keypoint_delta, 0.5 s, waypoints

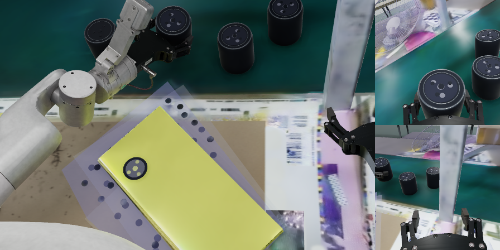R 154 650 373, -20 24 95, 98 -2 21, 71. L -144 731 630, 55 32 77, 76 19 -62, 70. Camera 832, -13 86 49, 99 15 0

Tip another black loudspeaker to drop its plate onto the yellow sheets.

L480504432468499522538499473
